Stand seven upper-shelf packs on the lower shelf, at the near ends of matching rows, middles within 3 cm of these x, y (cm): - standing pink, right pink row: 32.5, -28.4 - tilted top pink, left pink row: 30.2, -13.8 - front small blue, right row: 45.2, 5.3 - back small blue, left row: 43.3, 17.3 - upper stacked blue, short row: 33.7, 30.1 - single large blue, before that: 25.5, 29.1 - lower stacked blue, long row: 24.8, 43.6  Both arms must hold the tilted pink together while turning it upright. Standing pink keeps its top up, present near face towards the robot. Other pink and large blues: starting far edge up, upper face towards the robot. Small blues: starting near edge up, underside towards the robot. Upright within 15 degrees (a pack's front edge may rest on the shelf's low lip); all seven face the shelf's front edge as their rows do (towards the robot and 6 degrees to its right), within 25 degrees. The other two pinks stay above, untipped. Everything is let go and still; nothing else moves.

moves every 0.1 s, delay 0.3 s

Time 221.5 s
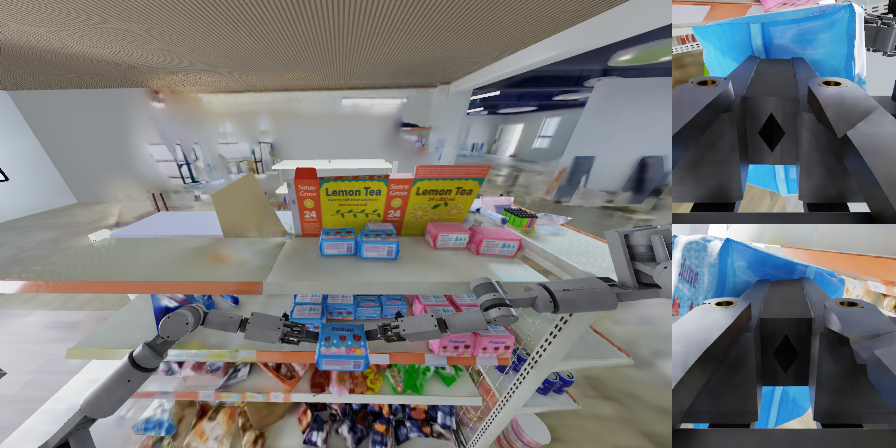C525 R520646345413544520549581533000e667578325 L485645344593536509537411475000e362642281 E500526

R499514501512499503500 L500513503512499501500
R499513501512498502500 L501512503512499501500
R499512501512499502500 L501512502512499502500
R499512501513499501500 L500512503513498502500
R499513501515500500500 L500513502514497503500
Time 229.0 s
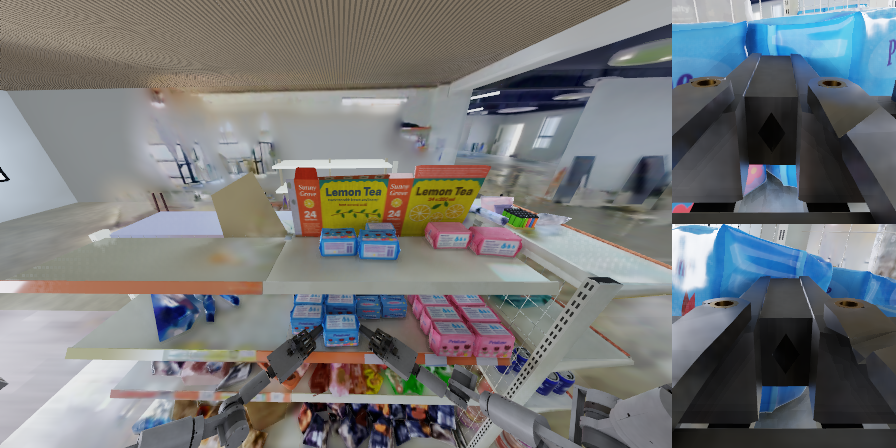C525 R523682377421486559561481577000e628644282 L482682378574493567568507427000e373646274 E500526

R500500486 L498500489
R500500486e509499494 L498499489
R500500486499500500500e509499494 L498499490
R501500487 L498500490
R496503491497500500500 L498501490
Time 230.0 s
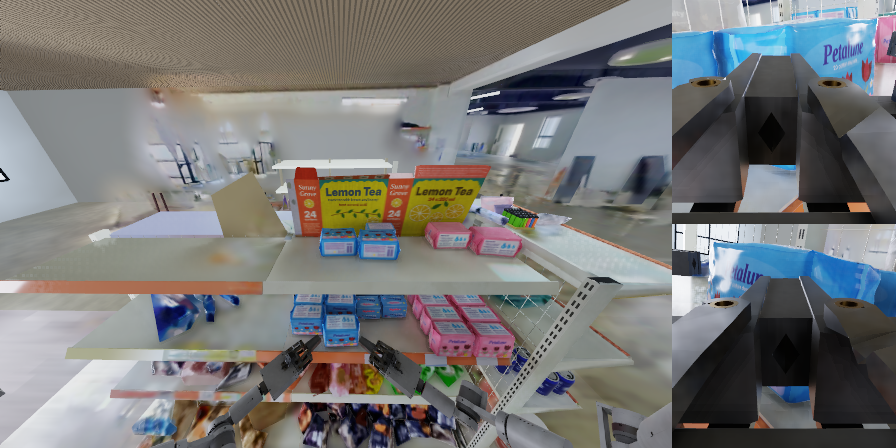C525 R519683366420491560561487578000e634644274 L481682366573493567568508427000e369646264 E500526

R488505498494500500500 L500502491
R487505498494500500500 L500502491500499500500
R487506498494501500500 L500502491
R487506499493501500500 L500502491
R487505499493500500500 L500502492
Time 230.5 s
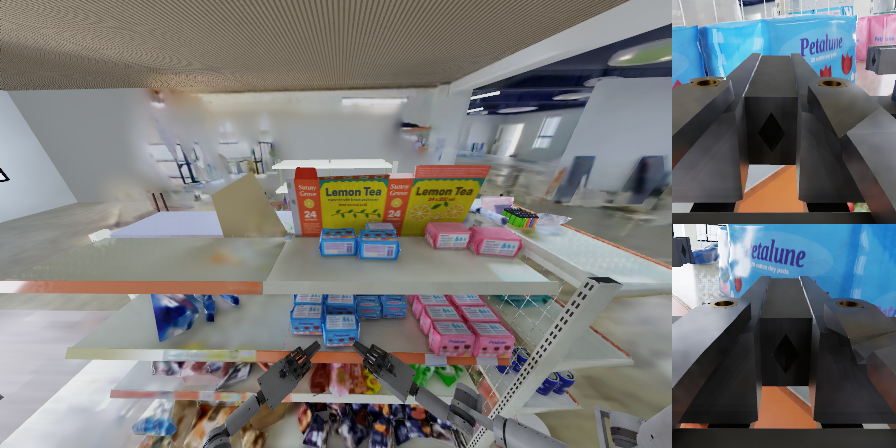C525 R513687364421498561561496579000e633645272 L480683361573493568568508427000e369646260 E500526

R488506498494500500500 L500502492501499500500
R488506499494500500500 L500502491
R487506500494500500500 L500501491
R486505500494501500500 L500502491
R487505500494501500500 L500502492
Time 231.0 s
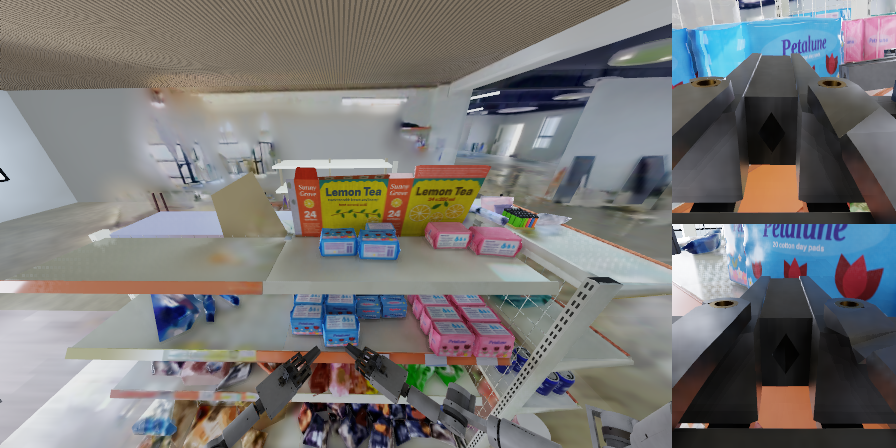C525 R507690363422506562562505578000e630645273 L480683356572492569569508428000e370646256 E500526

R492503506496500501500e496499511 L500502495
R498501512 L500501498
R499499515
R499500515
R499500514
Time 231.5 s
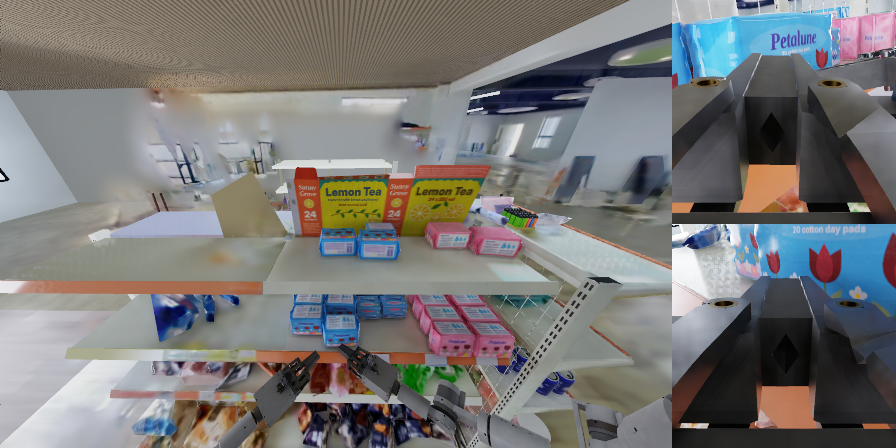C525 R501691365422510561562513577000e626645276 L480684354572492569569508428000e370646254 E500526

R499500514 L500500499
R499500514
R499500514499500499500
R499500514
R500500514
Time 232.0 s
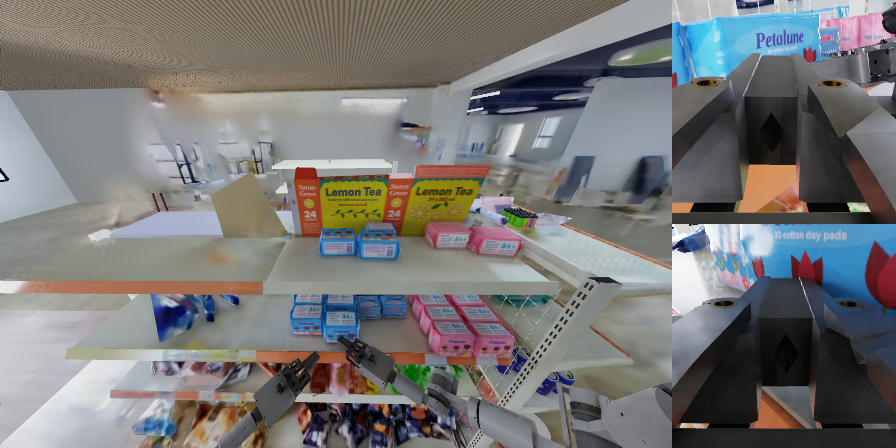C525 R500691373422510562562513577000e624644283 L480684353572492569569508428000e370646253 E500526

R500500514
R500500510
R502500499
R505500490
R506501487
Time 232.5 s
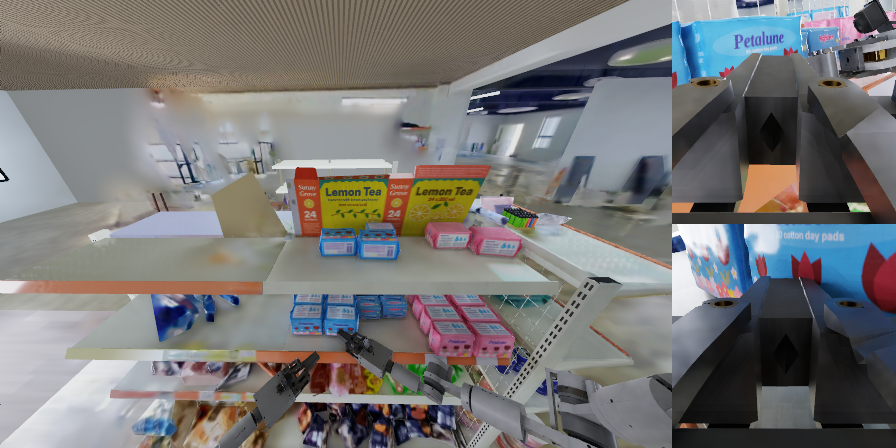C525 R500691380422511561562514577000e624643288 L480684353572492569569508428000e370646253 E500526

R506501489
R505501490
R504501491
R504501492
R504501492
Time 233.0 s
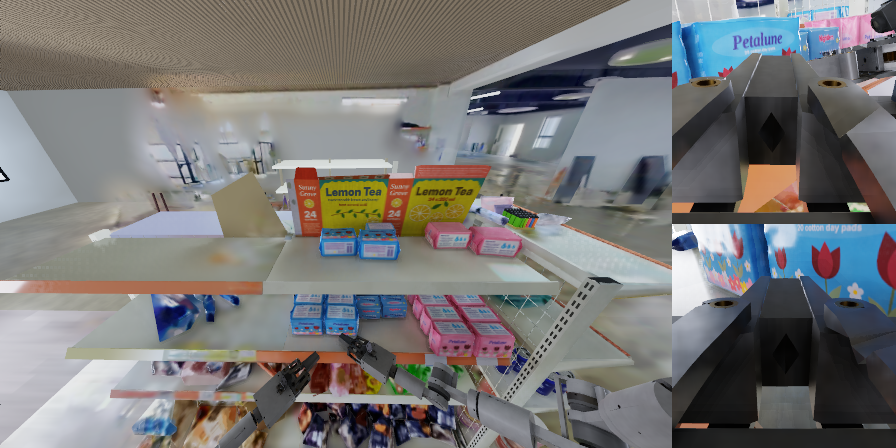C525 R502691374421511561562514577000e626643285 L480684353572492569569508428000e370646253 E500526

R504501493
R502501496
R502501497
R502500496
R503501495
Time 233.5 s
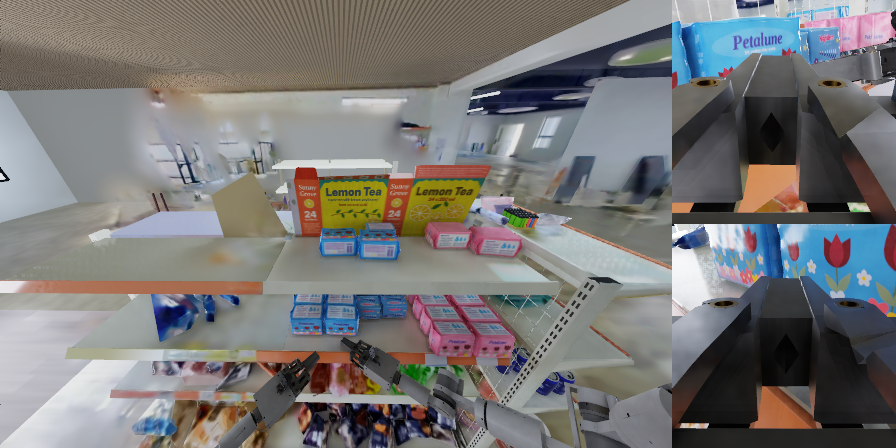C525 R504691370421511561562514577000e629644281 L480684353572492569569508428000e370646253 E500526

R502501495
R502500496
R502500497
R502501497
R502501497
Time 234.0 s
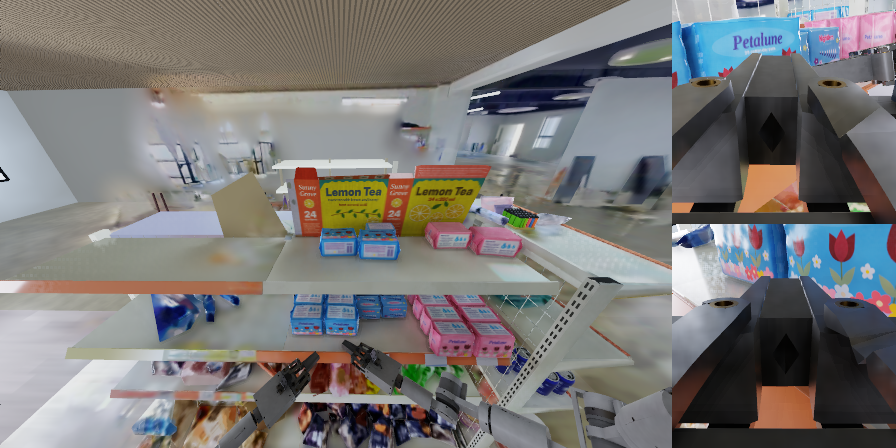C525 R505691367421511561562514577000e630644279 L480684353572492569569508428000e370646253 E500526

R501500498
R501500498
R502501497
R502501497
R501500497
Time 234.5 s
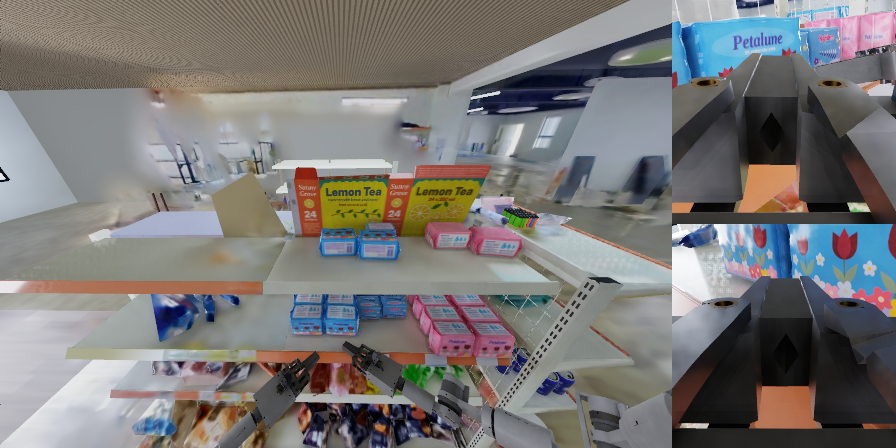C525 R506691366422511561562514577000e631644277 L480684353572492569569508428000e370646253 E500526

R501500497
R502501497
R502501498
hold
hold
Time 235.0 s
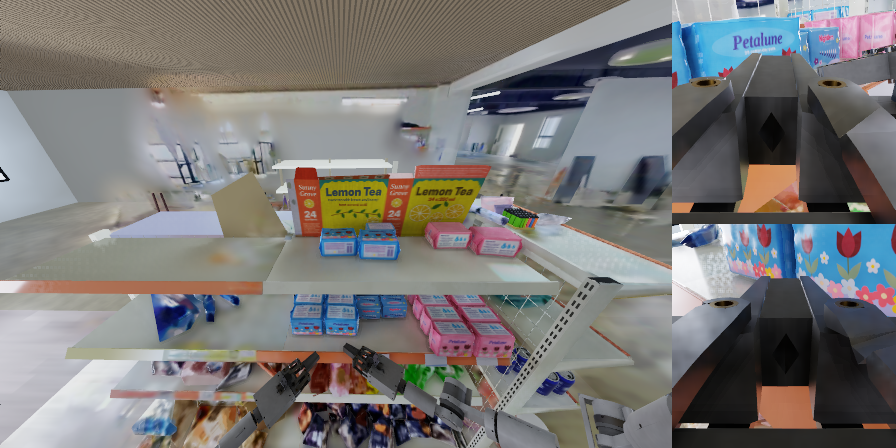C525 R506691364422511561562514577000e632644276 L480684353572492569569508428000e370646253 E500526

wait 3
R504497496497498501500 L498499499496501500500
R508494493494496501500 L496497499492503500500
R510494494494496500500 L495496499491503500500
R509494494494496501500 L494497499491503501500
R509494493494496501500 L494497498490504500500
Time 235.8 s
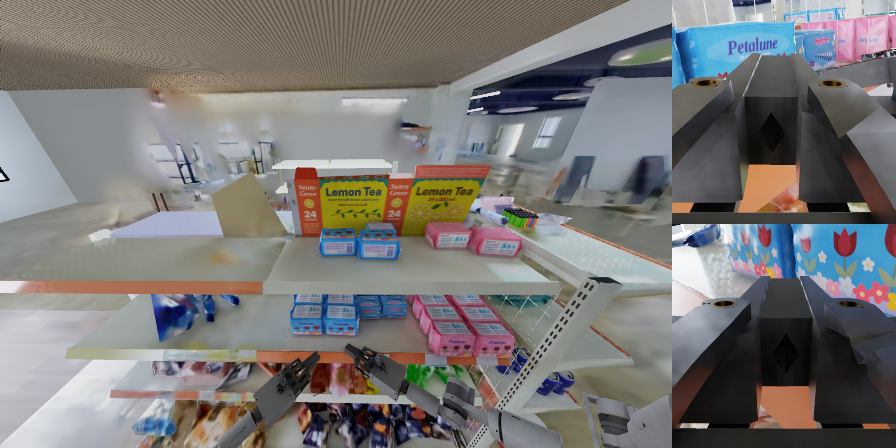C525 R509689362420513558559518578000e638641279 L480682352574497567567503426000e366645252 E500526

R509493493494496501500 L494497498490504500500
R509493493493496501500 L494496498491504500500
R510493493493496501500 L494496498490504500500
R510493493494496501500 L495497499490503500500
R509493493494496501500 L495497499491503499500
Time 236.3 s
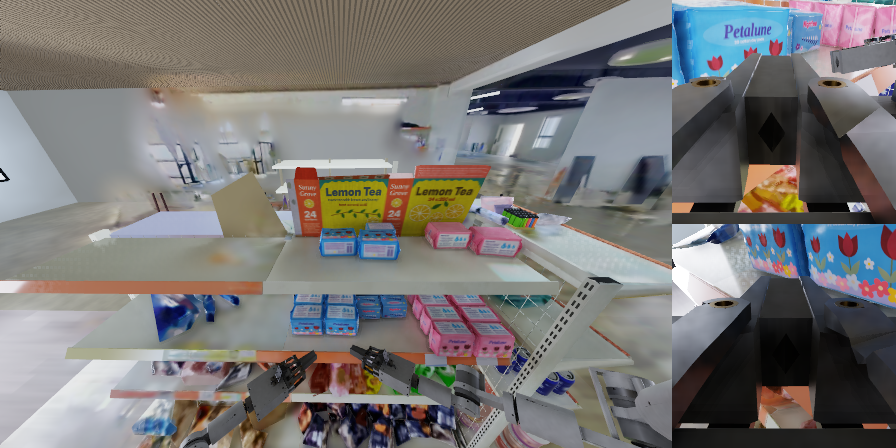C525 R514685359415518550553530579000e649633288 L477680352579509561562489422000e355641253 E500526

R509493493493495502500 L494497498491504499500
R509493493493496502500 L494496499491504500500
R509492494494496501500 L495496499490504499500
R509493493493496501500 L495496499490503499500
R508493493493497502500 L495495499491503499500
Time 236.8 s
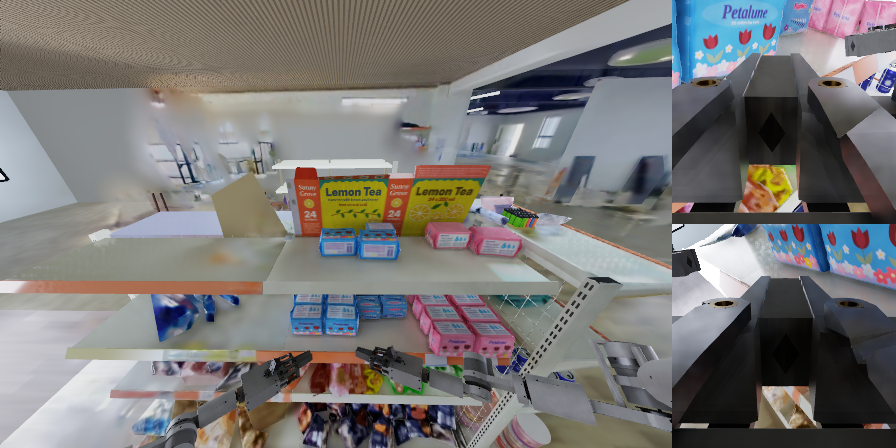C525 R518681354411521540545542579000e657623297 L474678350583519553556473422000e346637258 E500526

R508492494494498502500 L495495498490503499500
R509492493493498501500 L495495498489503499500
R509492493492498501500 L496495498489503499500
R508491494492498501500 L497494498489503499500
R507491494492499500500 L497493498488502499500
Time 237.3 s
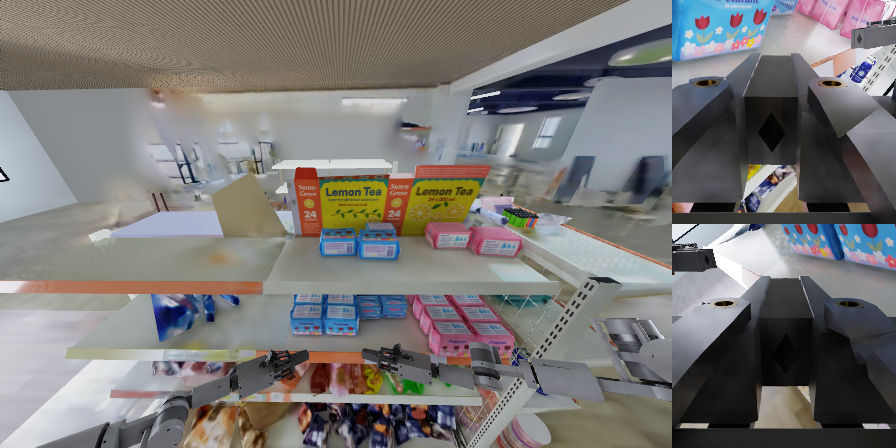C525 R522678351409523534541553575000e663615304 L471676349585526545552458425000e338632266 E500526

R507490495492500500500 L497493497488502499500
R507491495492500500500 L498492496488501499500
R507490495491501499500 L499491496487501499500
R507489496491502498500 L500491496486501499500
R506489496491502497500 L500491496486501500500
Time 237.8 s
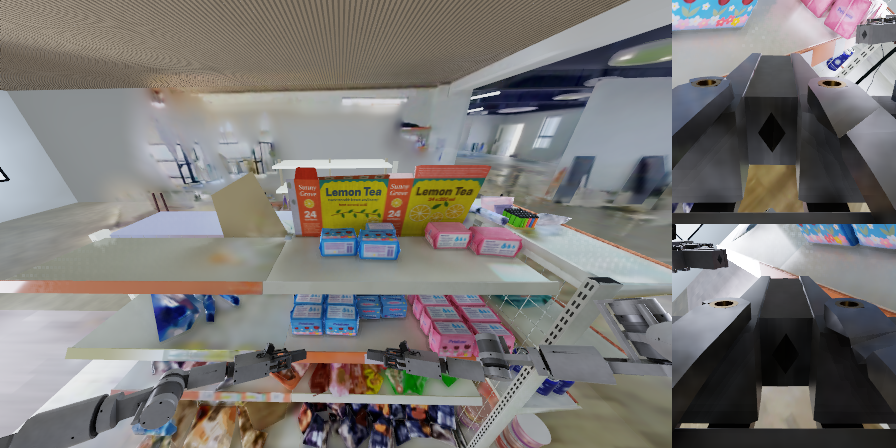C525 R526672347408526528538565566000e667605309 L470672348588533535548441435000e332626275 E500526

R505489496490503496500 L502490495486500500500
R504489497490503496500 L502488495486500500500
R505489497490503496500 L502488494486500500500
R505488497490503495500 L502488495485500500500
R504488497490503495500 L502489495485501500500
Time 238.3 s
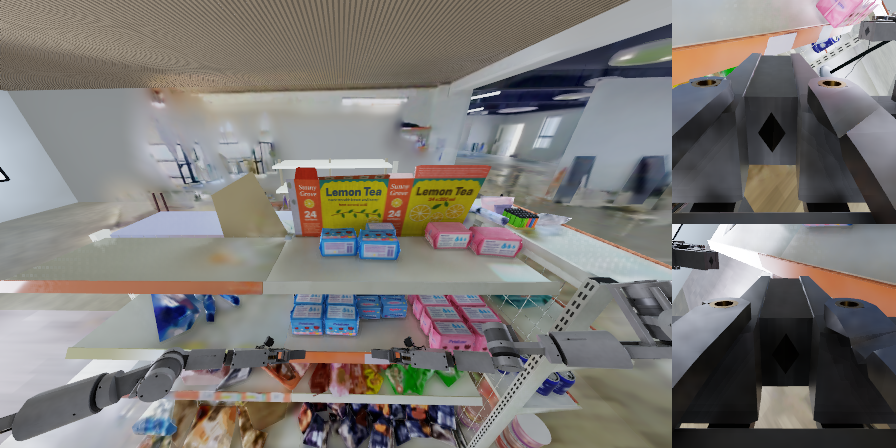C525 R528666345411536526545574551000e671595312 L471666345588541524547425454000e331623281 E500526

R504488498490502495500 L502489495486500501500
R504488497490502495500 L502488495486500501500e504498514
R504487498491502495500e500478510 L502488495486500500500
R504488497491502495500 L502488495486500500500
R503487497490503496500 L502488495486500500500
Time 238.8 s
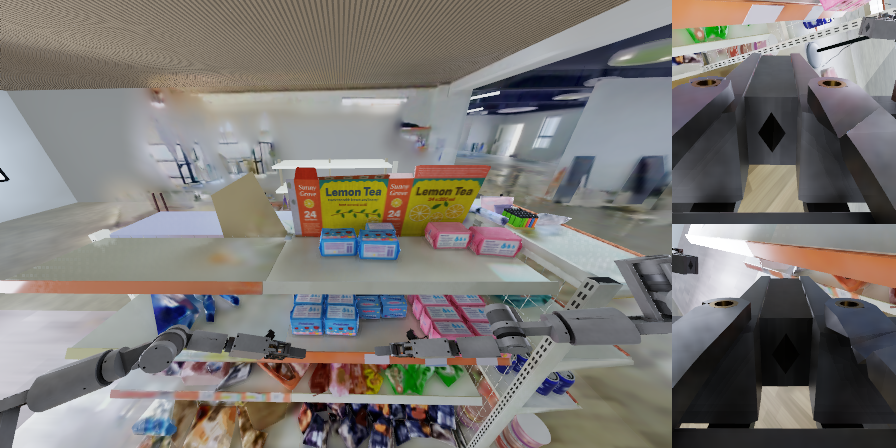C525 R531660343416549522554577533000e673583318 L471660342587547512549416476000e331621290 E500526

R502486499492502496500 L502487497488500500500
R500487499493501495500e491471515 L502488498491500500500
R499485500493501495500e490472515 L502487498491500500500
R499485500494500496500 L502487497491500500500
R497486501495501496500 L501487499494500500500
